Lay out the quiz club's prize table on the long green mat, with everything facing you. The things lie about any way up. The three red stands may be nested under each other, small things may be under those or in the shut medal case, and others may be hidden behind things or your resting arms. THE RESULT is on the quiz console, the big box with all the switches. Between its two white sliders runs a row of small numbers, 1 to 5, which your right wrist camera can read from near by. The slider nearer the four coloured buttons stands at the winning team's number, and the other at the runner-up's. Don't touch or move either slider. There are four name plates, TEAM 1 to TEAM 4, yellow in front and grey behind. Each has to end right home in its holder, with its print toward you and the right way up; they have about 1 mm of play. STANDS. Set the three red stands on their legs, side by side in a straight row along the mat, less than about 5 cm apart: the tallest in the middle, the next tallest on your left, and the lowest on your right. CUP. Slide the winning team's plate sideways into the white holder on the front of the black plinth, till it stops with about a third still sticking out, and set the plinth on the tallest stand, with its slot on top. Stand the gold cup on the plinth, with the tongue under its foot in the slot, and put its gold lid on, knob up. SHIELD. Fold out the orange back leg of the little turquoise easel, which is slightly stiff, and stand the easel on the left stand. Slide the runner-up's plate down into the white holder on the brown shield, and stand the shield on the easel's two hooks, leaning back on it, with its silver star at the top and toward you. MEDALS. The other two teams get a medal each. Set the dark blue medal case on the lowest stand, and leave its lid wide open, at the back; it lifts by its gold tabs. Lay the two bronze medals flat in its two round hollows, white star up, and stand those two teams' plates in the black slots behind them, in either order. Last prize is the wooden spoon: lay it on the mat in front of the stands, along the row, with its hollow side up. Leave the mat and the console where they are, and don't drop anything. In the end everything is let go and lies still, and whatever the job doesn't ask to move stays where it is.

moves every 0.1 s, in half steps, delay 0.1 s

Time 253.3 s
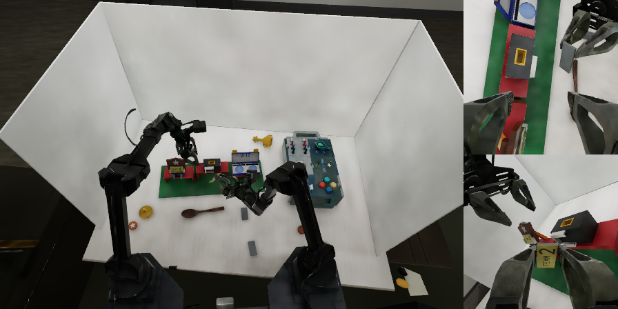C555 R488732387426506568553567552027 L467722400541590484480526595066

R573546490497520467490 L530504522533518510500
R560538489495516474490 L525504516526514508500
R538526491496510485490 L522512509519510505500
R522518493497506492490 L521518504512508503500
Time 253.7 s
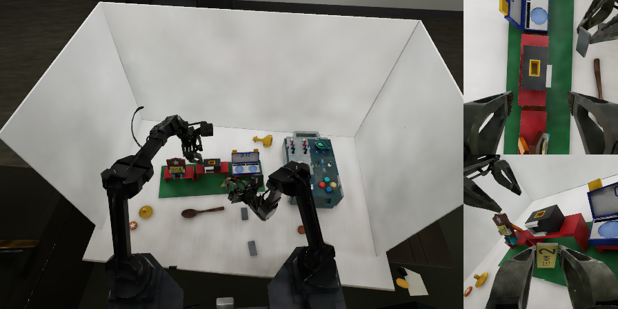C555 R498738386436518574569557545027 L471724404536593497488508599066

R512512496 L517520502510506503500
R508512494 L517520499507504502500
R510512493 L518522497
R508512494 L515524493502504503500
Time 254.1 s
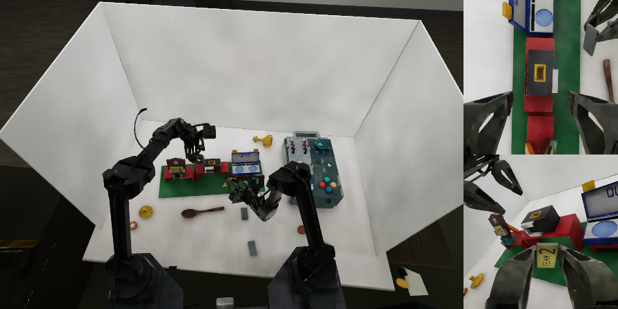C555 R499738386437519576570556544027 L473726406535593502489502599066

R506510495 L514524495
R505508496 L512526493500506503500
R503508498 L512524493502506503500
R502506499 L511518494
